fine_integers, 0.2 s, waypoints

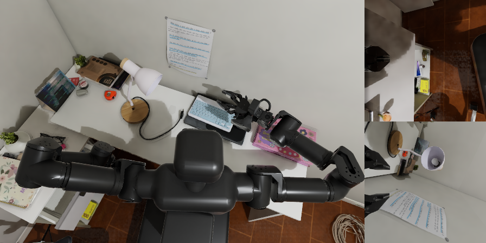R 402 -122 252, 53 85 0, 79 -50 35, 42. L 166 472 -68, 11 31 -95, -94 34 0, 0. Camera -164 47 1064, 47 1 -88, 3 -100 1
40188,-12155,25230,-15129,-12366,-18418,4219,16606,47179,-6753,-16377,23431,2779,0

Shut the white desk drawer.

40203,-12158,25258,-15132,-12338,-18415,4263,18492,52239,-6603,-15636,22356,3783,0
